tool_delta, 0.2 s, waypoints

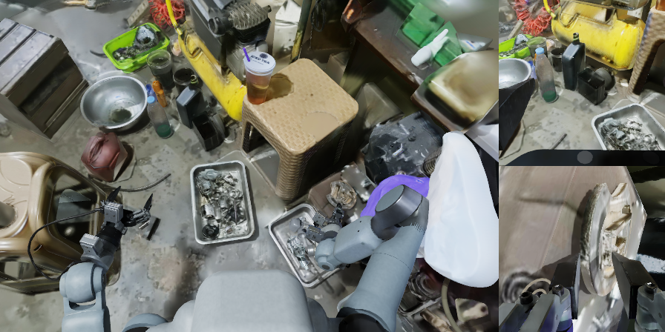R 364 1299 441, 33 57 75, 23 -82 52, 28. L -335 953 377, 22 27 94, 97 0 -23, 101. Camera 1474, 1 90 43, 100 -1 0

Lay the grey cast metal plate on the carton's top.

R499493494501500500501
